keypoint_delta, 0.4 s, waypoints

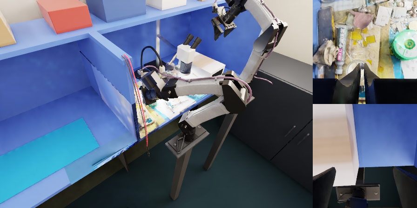R 395 406 1018, -30 86 40, 81 1 59, 87. L -66 608 647, -51 60 62, 81 9 58, 5. Camera 713, 0 70 72, 100 0 0

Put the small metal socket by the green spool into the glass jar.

R500500500500500500500500500 L477500493502514488510516492
